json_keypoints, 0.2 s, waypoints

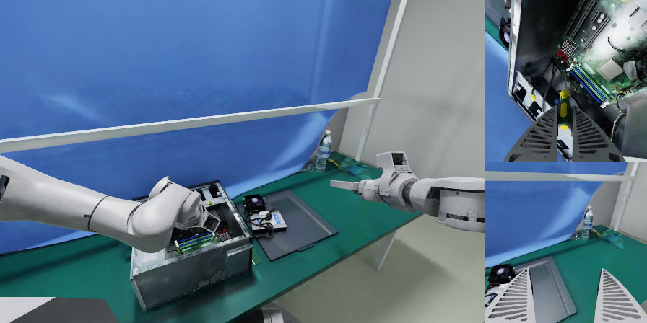R 316 -349 288, 88 2 -47, 1 -100 -2, 119. L 295 196 162, 67 13 -73, -70 45 -56, 26. Base. Camera -242 24 655, 89 -1 -45, -1 -100 0
{"right": {"points": [210.4, -350.7, 344.3, 315.6, -279.3, 289.2, 316.8, -418.0, 286.4]}, "left": {"points": [215.1, 180.6, 250.4, 279.1, 206.0, 149.6, 311.0, 185.6, 174.9]}, "base": [0.0, 0.0, 0.000]}

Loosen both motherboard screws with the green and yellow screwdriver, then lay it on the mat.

{"right": {"points": [210.4, -350.7, 344.7, 315.6, -279.3, 289.4, 316.8, -417.9, 286.7]}, "left": {"points": [216.1, 179.4, 250.5, 289.2, 199.1, 156.8, 303.2, 190.1, 168.0]}}
